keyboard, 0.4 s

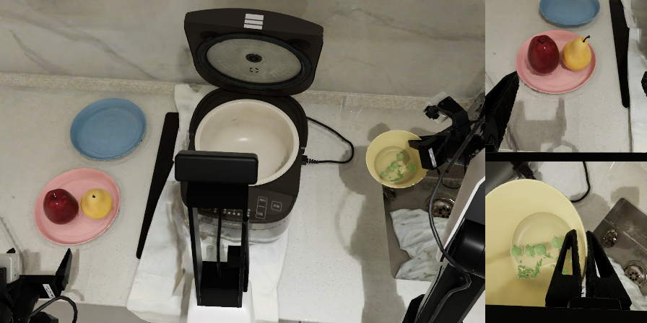R 346 712 465, -38 72 58, 85 1 53, 6. L -373 764 256, 1 33 94, 100 -2 0, 101. Camera 978, 0 86 51, 100 0 0

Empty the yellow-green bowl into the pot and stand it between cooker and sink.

R> d1 f3 k1 x6
